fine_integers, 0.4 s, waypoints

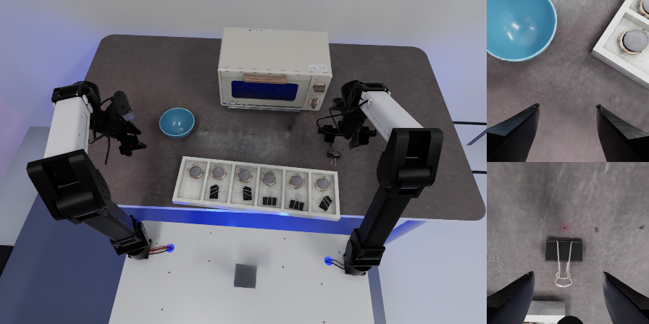R 352 -280 66, 1 -2 -100, -1 -100 2, 58. L 283 333 139, 24 -41 -88, -87 -49 -1, 49. Camera -175 11 857, 49 2 -87, 6 -100 2
35228,-28020,6605,31228,-200,104,5810,28323,33283,13857,24460,-14285,6225,4919

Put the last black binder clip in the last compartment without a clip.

35517,-27525,2175,31399,-682,187,5849,28313,33279,13837,24463,-14275,6219,4994
